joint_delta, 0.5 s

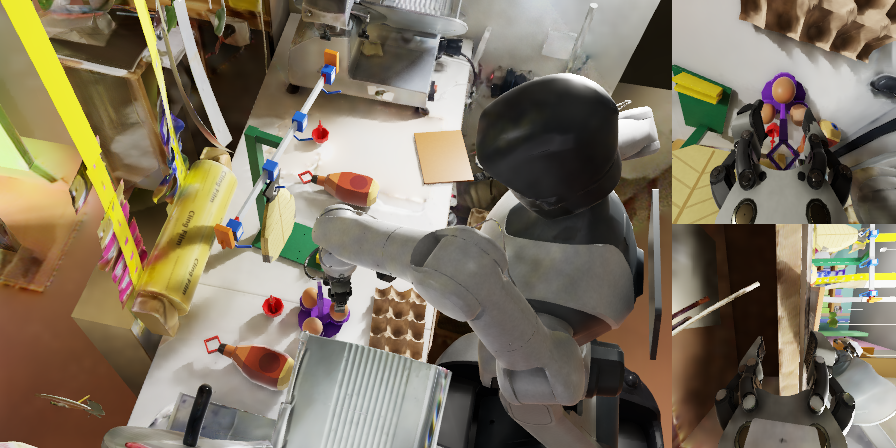R joints 29 45 -65 -78 -100 52 -79, 138 -450 -44, 82 57 -1, 1 0 100, 60. L joints 115 90 -116 -99 65 -39 34, 389 99 106, 0 0 -100, -39 92 0, 51. Camera 239 700 1335, 14 -53 -84, -97 -26 1

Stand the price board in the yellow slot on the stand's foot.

R419528592418481458524476 L500500500500500500500501
